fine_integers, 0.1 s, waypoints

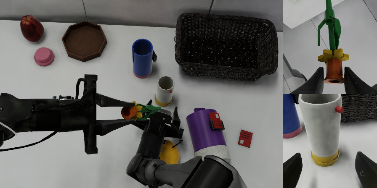R 381 -49 54, 91 -19 -38, -21 -98 -1, 69. L 248 29 347, 26 -90 -36, 86 5 50, 24. Camera 16 -16 951, 41 3 -91, 7 -100 0
38122,-4877,5396,25063,-2779,16841,6892,24808,2869,34657,15753,11828,-4761,2420

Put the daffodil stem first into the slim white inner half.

38403,-4725,5119,25090,-2606,16797,7020,24814,2872,34652,15710,11813,-4790,1354
